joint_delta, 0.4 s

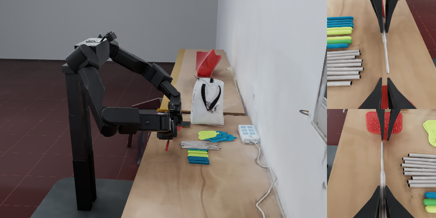R joints -39 38 50 -73 -25 64 16, 423 -149 70, 4 70 -71, 100 1 7, 8. L joints 55 -21 -86 66 41 -41 -7, 429 -34 63, -3 -80 -60, -100 7 -3, 8. Camera 573 -1763 821, -10 93 -34, 99 11 0

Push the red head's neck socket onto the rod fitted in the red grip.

R500500500500500500500492 L492499506511502505503492
